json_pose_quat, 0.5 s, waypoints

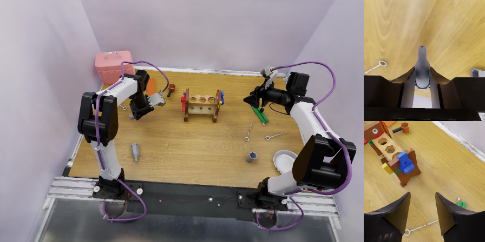R 397 -241 203, 60 70 -38, 76 -65 0, 48. L 352 273 60, 9 -4 -99, -90 -43 -7, 24. Camera -171 36 843, 54 2 -84, 6 -100 2
{"right": {"position": [0.397, -0.241, 0.203], "rotation": [0.234, -0.755, -0.344, -0.507], "gripper": 0.048}, "left": {"position": [0.352, 0.273, 0.060], "rotation": [0.007, -0.843, 0.536, -0.052], "gripper": 0.024}}

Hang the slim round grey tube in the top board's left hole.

{"left": {"position": [0.344, 0.167, 0.161], "rotation": [0.208, -0.729, 0.641, -0.119], "gripper": 0.000}}
